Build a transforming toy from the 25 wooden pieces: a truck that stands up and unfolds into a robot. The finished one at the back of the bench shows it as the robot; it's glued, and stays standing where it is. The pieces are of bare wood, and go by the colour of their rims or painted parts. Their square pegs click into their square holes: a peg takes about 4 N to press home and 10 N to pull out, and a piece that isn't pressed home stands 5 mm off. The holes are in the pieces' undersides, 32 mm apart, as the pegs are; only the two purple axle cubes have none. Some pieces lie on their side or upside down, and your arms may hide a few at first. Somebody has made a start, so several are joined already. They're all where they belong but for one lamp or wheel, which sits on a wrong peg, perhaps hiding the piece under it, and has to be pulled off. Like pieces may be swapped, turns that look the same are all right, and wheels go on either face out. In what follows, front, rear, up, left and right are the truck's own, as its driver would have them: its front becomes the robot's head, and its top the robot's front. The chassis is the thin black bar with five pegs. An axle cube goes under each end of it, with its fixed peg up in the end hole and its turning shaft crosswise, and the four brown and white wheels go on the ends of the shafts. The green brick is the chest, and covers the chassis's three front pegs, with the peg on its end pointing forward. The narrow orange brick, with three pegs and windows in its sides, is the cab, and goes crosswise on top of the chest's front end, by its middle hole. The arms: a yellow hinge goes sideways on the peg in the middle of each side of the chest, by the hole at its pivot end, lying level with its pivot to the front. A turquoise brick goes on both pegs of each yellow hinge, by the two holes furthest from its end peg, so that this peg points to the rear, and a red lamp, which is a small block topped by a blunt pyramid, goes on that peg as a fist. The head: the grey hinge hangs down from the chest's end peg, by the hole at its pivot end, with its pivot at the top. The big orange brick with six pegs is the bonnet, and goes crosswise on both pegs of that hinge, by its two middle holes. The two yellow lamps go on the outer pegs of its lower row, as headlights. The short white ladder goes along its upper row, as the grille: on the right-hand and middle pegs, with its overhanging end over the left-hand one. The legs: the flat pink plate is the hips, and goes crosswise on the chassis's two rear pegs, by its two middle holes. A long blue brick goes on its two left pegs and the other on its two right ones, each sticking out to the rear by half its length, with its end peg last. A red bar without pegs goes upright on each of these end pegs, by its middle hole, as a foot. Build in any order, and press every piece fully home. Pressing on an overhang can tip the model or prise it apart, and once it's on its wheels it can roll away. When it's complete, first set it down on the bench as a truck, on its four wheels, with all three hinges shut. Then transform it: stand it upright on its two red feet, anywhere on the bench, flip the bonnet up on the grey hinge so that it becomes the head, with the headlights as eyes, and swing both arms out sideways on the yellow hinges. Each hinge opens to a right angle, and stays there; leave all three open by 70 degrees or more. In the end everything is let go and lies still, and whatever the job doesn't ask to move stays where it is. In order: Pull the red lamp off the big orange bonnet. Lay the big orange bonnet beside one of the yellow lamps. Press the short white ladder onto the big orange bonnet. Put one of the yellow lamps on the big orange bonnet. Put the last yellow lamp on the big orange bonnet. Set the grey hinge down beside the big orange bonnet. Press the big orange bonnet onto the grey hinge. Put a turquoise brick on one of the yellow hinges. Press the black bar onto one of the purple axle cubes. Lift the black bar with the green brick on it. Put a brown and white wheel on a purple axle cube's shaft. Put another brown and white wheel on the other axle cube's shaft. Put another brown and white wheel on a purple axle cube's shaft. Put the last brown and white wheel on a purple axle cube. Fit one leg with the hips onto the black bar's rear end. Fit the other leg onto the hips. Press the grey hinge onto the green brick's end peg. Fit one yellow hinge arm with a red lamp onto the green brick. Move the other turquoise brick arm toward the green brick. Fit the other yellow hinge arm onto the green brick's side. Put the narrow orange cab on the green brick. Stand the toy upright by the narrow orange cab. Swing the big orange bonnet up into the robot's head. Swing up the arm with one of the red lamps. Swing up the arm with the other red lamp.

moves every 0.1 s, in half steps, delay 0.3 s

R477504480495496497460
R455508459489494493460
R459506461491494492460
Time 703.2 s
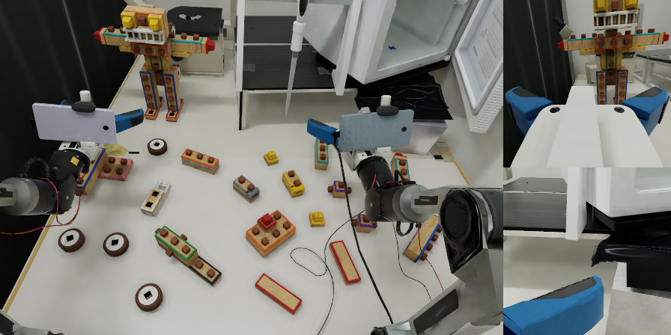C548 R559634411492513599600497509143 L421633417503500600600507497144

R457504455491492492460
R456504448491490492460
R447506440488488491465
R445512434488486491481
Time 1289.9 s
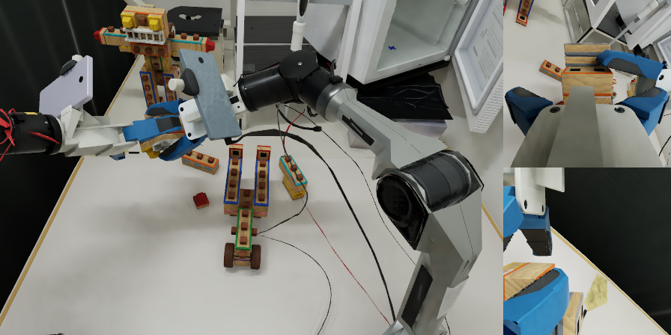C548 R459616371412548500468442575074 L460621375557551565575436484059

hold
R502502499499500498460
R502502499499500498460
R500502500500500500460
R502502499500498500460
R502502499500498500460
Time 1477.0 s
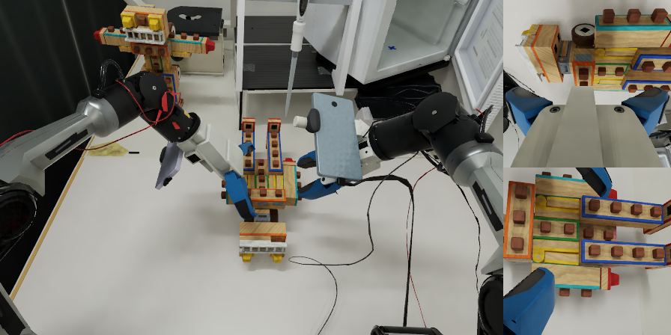C548 R530634361446579530504467594047 L509643362557582499500501600052

L498498494
L498498494
L498500497
hold
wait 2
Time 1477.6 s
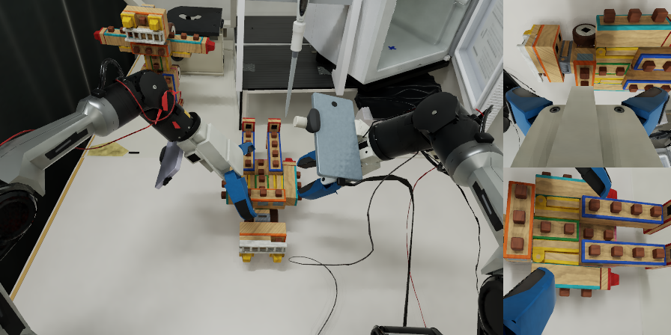C548 R530634361446579530504467594047 L509643362556583499500501600052

hold
hold
hold
hold
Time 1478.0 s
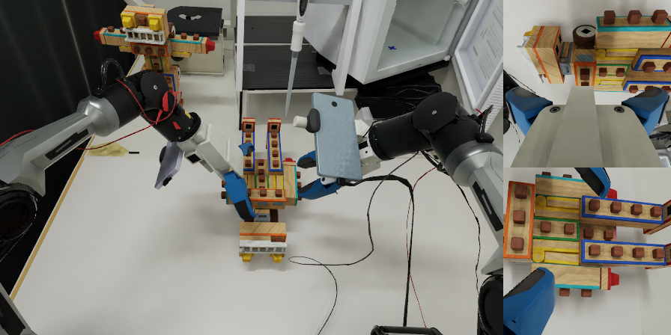C548 R530634361446579530504467594047 L509643362556583499500501600052

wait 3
L504514499
L510524500503500500500
L510532497
L510532503
L507522505
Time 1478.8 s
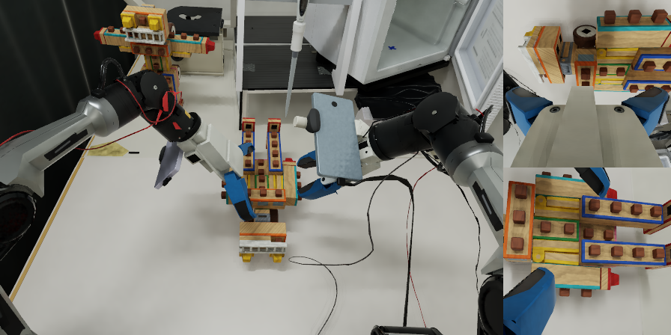C548 R530634361446579530504467594047 L509643361555583499500501600052

L508520507
L509522505
L511524504
L510528503
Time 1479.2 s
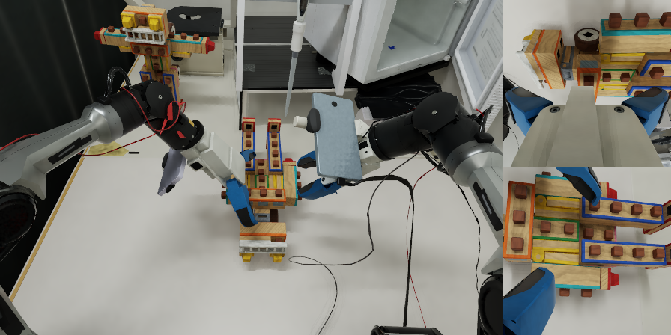C548 R530634361446579530504467594047 L510647361555584500500500600052

L510528503
L510524503
L510518503
L507514502
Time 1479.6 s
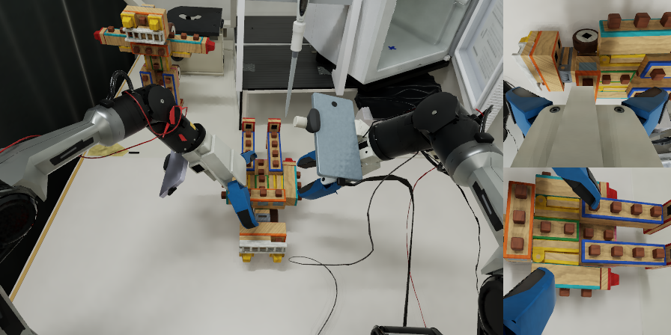C548 R530634361446579530504467594047 L511649361555584501500499600052

L507514502
L507514502
L507512502
L506512501
L503506500
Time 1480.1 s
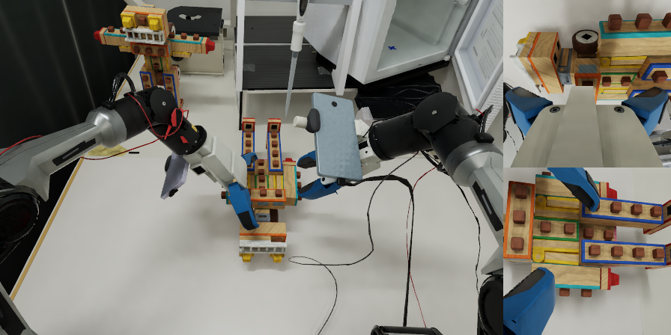C548 R530634361446579530504467594047 L511650361555584501500499600052

hold
hold
hold
R501500502500500500527 L500500500500500500460
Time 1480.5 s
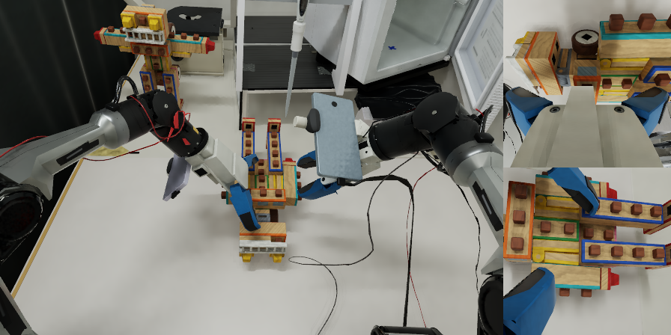C548 R530634361446579530504467594047 L512651361555583500500500600052

R500500500500500500527 L500500500500500500460
R500500500500500500513 L500500500500500500463
L500500500498500501471
L500500500498500501471
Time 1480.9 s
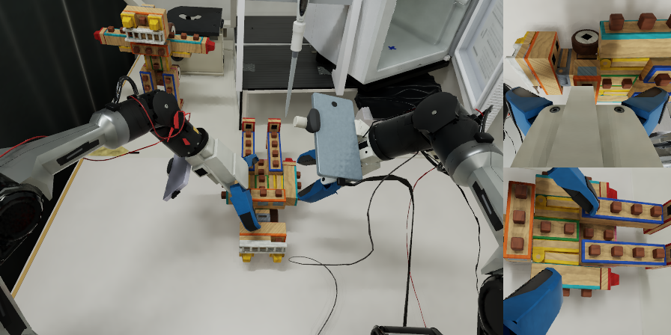C548 R530634361446579530504467594061 L512651361555583500500500600037

L500500500500500500471
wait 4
R527496515503510498500 L498478501497496500490
R553490529508520494500 L497458500497494500490
R553490529508520494500 L496456501497494500490
R565486531511524491500 L494448505496486498490
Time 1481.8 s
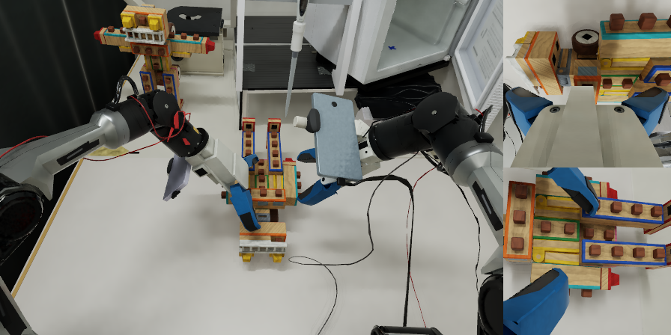C548 R530634361446579530504467594073 L512651361555583500500500600029

R573478532514528492500 L493444511495476497490
R577476533514530492500 L490440516495472494490
R582476530514530492500 L485438520495468494490
R587476526515530490500 L485436520498468494490
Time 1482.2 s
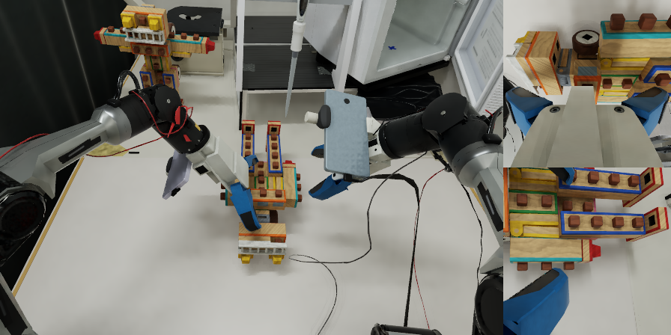C548 R539634366453579538512463592073 L512649360553585497498505600029

R584474523514530489500 L485434520498470494490
R586474519514530489500 L483432521499470493490
R589472516514532489500 L486430521500470490490
R590470514514530489500 L488428520500470490490
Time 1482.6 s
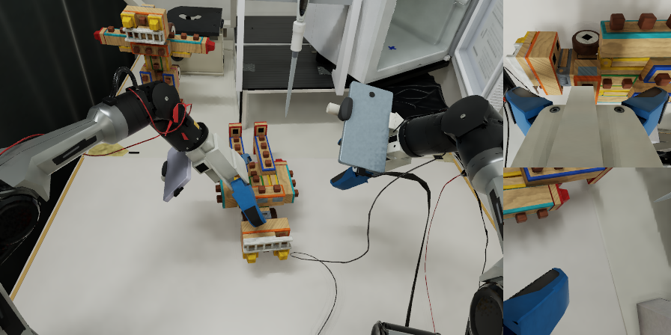C548 R552631371463578550525456586073 L510647360552585498484512598029

R590468508514530489500 L488428520500470490490
R591466505514530489500 L489428519500470490490
R588466502514530489500 L489428519501472489490
R590464498514530489500 L491426517503472488490
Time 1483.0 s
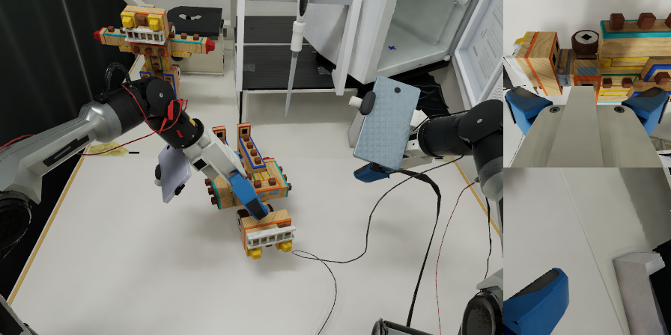C548 R565628374477577560535449579073 L508645361552586501470518594029

R592462494516530488500 L492426516503472488490
R589462491514530486500 L492424516503472488490
R589460486514530486500 L494424518504474486490
R589458484514530486500 L495422517504474486490
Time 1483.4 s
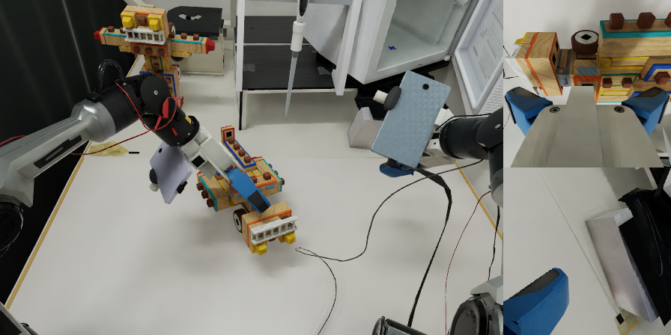C548 R579624375491573567544442569073 L506643361551586502456524587029

R588458482514530486500 L497422515503474485490
R587456478513530484500 L497420515505474483490
R587456475515530483500 L497418515505474483490
R586456473515530483500 L498416517506474482490
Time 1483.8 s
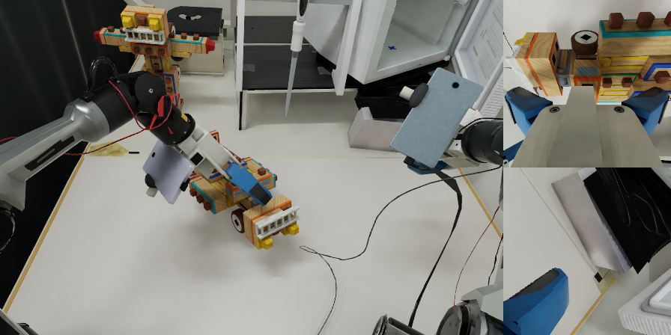C548 R593619373507569572550435557073 L504641362551586504444530578029

R586454473514528482500 L501414517506474482490
R586452470514528482500 L502412516507474479490
R582452469515528480500 L505410516507476479490
R581448467514528479500 L507408515508476478490
